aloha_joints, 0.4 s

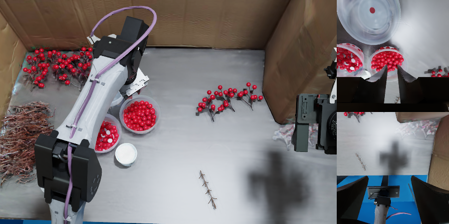R joints -12 85 111 -88 -4 -11, 271 -279 308, 48 -2 -88, -1 -100 2, 87. L joints -15 129 123 -69 -12 -52, 462 110 111, 29 12 -95, 60 -80 8, 20. Camera 62 16 883, 41 -1 -91, 2 -100 2
[-0.269, 2.249, 2.142, -1.203, -0.201, -0.900, 0.23, -0.204, 1.478, 1.930, -1.529, -0.077, -0.183, 1.00]

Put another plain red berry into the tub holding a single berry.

[-0.325, 2.172, 2.034, -1.194, -0.284, -1.192, 0.23, -0.204, 1.478, 1.930, -1.529, -0.077, -0.183, 1.00]
